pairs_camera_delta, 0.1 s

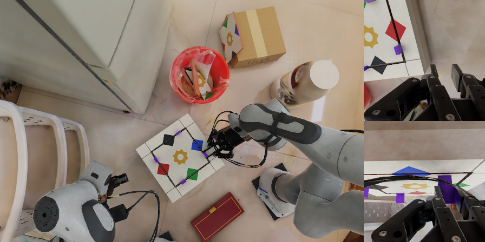R 106 131 962, -70 54 48, 57 82 -8, 21. L -215 202 814, 18 3 98, -91 37 16, 24. Camera 1100, 5 -12 -99

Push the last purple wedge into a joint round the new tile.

R: position x=-1 y=+0 z=+5 rotation rx=+0.2 ry=+0.2 rz=+0.0 grip=-21 | L: position x=+0 y=+0 z=+0 rotation rx=+0.0 ry=+0.0 rz=+0.1 grip=-1
